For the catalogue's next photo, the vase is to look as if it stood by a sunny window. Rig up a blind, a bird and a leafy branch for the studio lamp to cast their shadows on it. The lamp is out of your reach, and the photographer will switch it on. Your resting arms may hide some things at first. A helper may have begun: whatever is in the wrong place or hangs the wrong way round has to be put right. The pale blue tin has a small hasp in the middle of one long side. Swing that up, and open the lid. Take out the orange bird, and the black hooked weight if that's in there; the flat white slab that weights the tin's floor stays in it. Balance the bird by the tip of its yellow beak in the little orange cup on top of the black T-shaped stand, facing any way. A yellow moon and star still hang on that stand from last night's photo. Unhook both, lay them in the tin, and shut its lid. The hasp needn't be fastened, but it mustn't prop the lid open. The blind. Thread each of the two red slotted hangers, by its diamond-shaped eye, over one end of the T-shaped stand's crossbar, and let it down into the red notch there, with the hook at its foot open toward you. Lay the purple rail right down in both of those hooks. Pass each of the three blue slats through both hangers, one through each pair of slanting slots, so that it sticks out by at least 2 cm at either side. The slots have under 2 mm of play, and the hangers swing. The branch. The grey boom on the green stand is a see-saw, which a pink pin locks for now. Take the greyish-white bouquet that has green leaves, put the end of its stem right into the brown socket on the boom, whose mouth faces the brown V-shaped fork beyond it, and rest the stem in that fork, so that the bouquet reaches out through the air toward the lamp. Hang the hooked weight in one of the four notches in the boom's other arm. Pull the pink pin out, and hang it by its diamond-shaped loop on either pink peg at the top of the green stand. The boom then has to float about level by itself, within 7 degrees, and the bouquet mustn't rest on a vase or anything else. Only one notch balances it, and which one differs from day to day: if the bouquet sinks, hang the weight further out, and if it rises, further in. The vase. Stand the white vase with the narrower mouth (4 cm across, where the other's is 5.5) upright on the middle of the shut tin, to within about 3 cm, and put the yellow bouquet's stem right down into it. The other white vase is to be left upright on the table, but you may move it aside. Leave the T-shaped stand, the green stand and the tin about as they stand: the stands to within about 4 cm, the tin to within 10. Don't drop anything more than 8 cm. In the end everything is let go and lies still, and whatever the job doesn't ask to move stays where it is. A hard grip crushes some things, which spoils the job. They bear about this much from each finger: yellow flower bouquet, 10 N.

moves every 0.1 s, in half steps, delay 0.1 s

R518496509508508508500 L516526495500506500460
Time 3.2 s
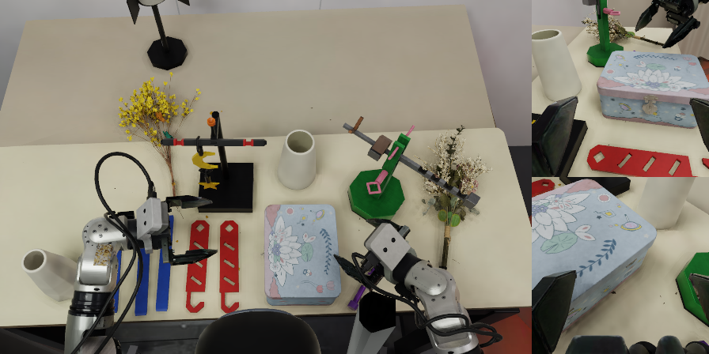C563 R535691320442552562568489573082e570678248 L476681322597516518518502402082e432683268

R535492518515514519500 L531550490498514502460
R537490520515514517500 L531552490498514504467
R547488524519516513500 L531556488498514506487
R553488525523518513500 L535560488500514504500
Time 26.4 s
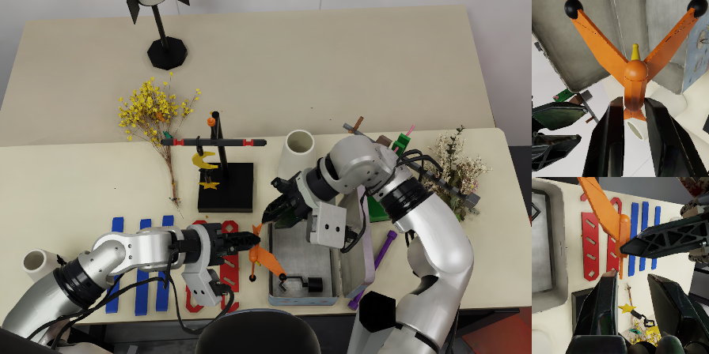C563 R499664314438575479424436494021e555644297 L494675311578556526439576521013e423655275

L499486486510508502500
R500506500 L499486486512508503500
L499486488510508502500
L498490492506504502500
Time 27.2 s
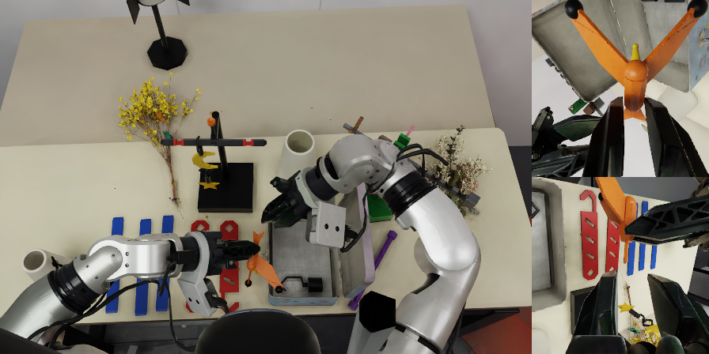C563 R499664314438576479424436493021e555640296 L494673308578558525437571532013e422653274

L498494502
L500496502
hold
hold
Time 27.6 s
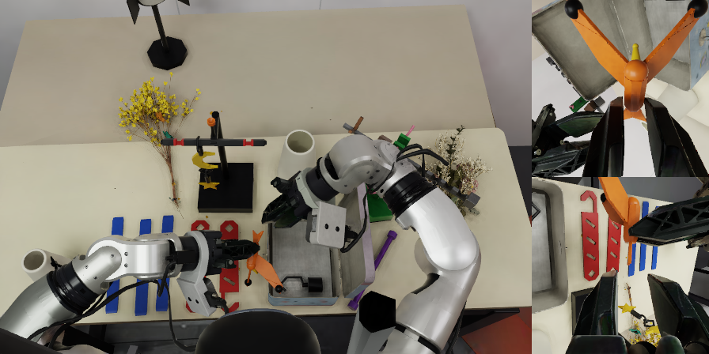C563 R499664314438576479424436494021e555640296 L494672308578557525437571532013e422653274

hold
hold
hold
R490512496
R482522493
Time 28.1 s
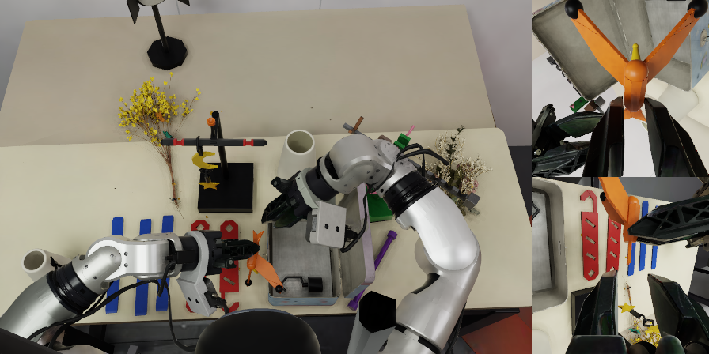C563 R498664314438575479424435494021e555640296 L494672308578557525438572532013e422653274

R482530493
R484526493
R486522495
R488520495
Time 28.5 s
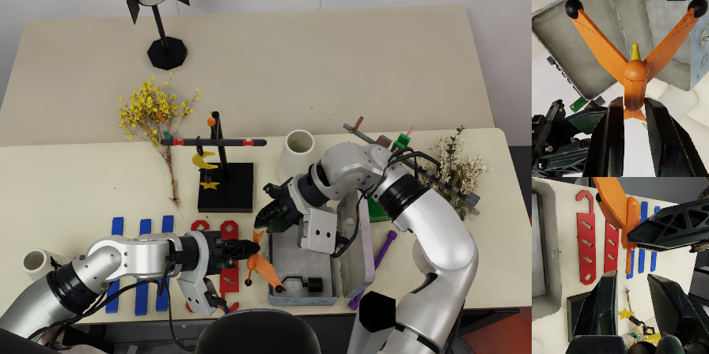C563 R496667313437575479424435494021e554641297 L494672308578557525438572532013e422653274

R488518495
R490518496
R490518496
R492516496
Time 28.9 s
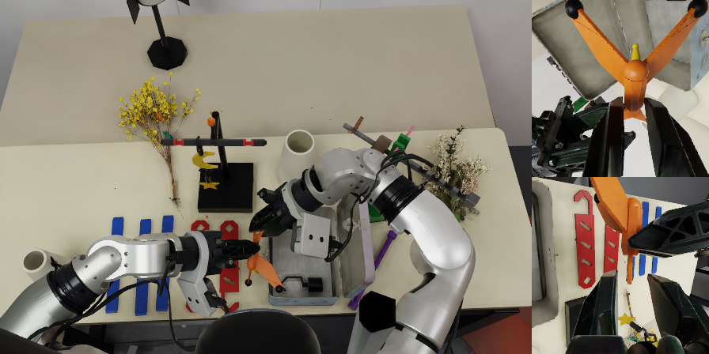C563 R494670312437575479424435494021e554642297 L494672308578557525438572532013e422653274

R496510498
R498506498
R498504498
R498504498
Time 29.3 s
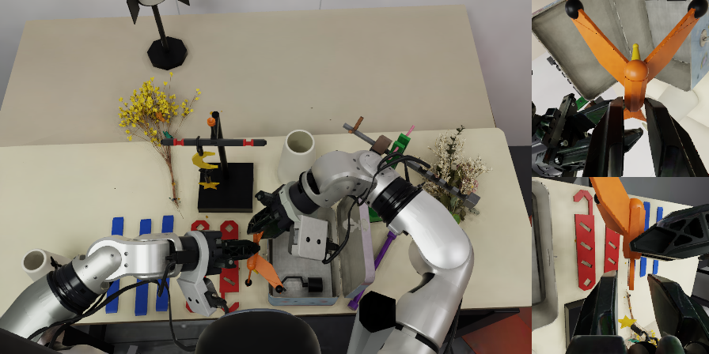C563 R493671312438575479424435494021e554643297 L494672308578557525438572532013e422653274

R498504498500500498494
R500504500500500498494
R500502500500500500490
R502502500500500500492
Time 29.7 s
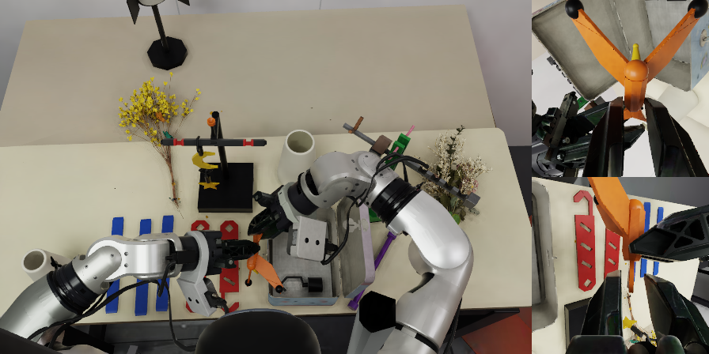C563 R493671312438576479424436494013e554643297 L494672308578557525438572532013e422653274

R500500500500500500494
R498498500500500500495
hold
hold
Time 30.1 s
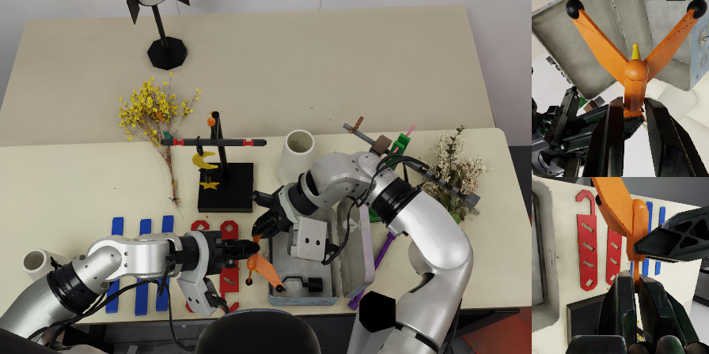C563 R493672312439576480423436494003e554643297 L494672308578557525438572531013e422653274

hold
R498498500500500500504
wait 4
L500500500500500500515
L500500500500500500515
L500500500500500500509
R506502500
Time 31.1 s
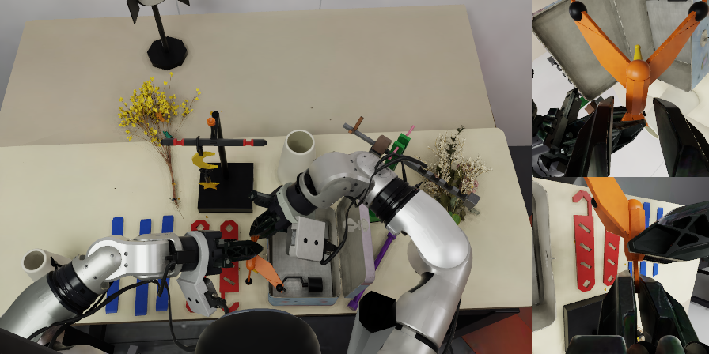C563 R492671312438576479424436494003e554643297 L494672308578557525438572532027e422653274

R504502500
hold
hold
hold
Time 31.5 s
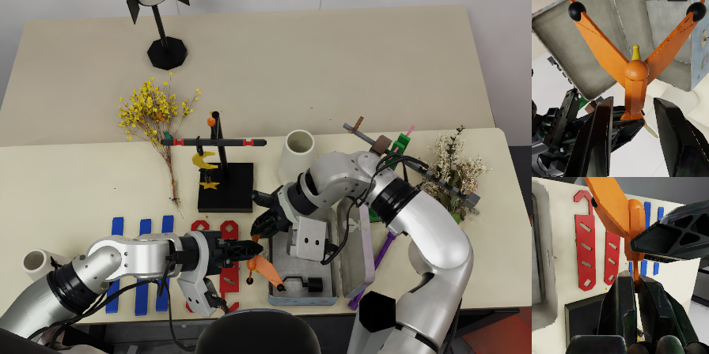C563 R493671312438576479423436494003e554643297 L494672308578557525438572532027e421652273

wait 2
L476484493
L453468486
L448478499493500486489
L461498514485502471489
L470520535482502465494
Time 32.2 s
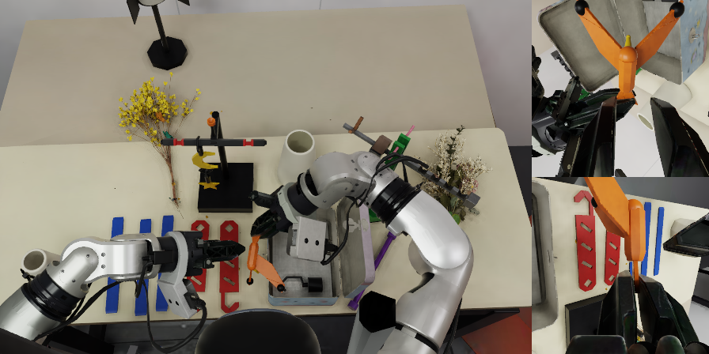C563 R493671312438576479423436494003e554643297 L487669307581554523441576529020e420650268

L474530545484500463500
R493484514499510514500 L474536549484496463500
R487468527501522526500 L469540551484492465500
R482454539502528534500 L469540551486490465500
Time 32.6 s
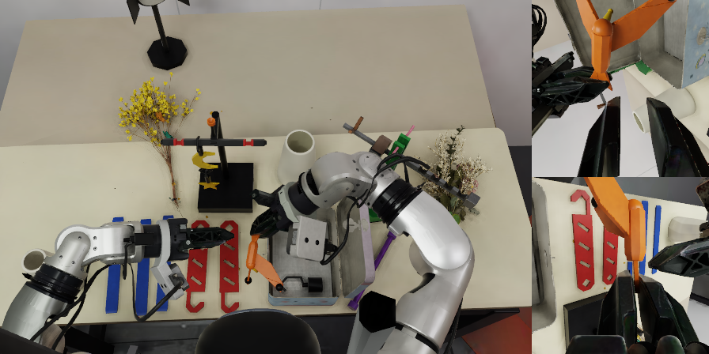C563 R492670313434573481426433497003e555643297 L484674314592534518462591519017e421659271

R480448541504530536500 L467542550486488465500
R478446541504528536500 L466542548486486465500
R480444541504528538500 L463544550486484465500
R480442543504526538500 L463546550486480467500
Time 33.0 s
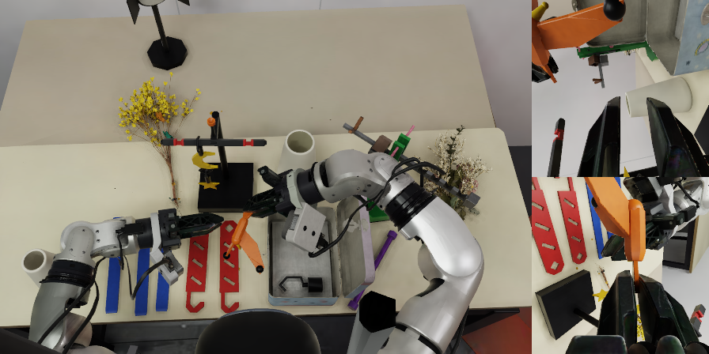C563 R489662320418558495442419509003e558644295 L479681323597513523485599508017e426668276

R484442543506526538500 L463548550486478469500
R484440543506526540500 L474530531491486484500
R486440543508526540500 L486520509494494498500
R488438543510526541500 L494506498
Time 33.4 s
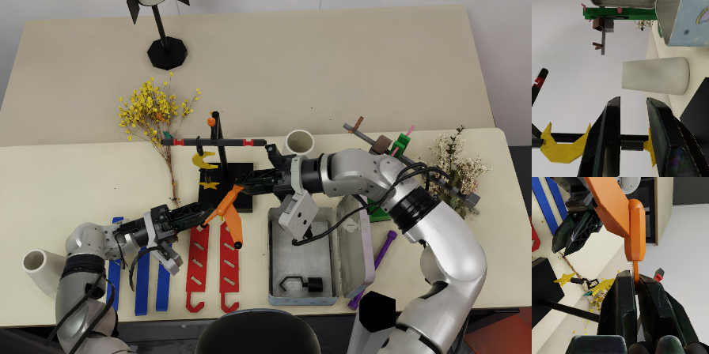C563 R486653327408537510464408515003e559646294 L474687331594498534502600500017e432672280

R490436544510526541500
R492436544512526539500
R494436544514526539500
R498438548516528535500e492520506
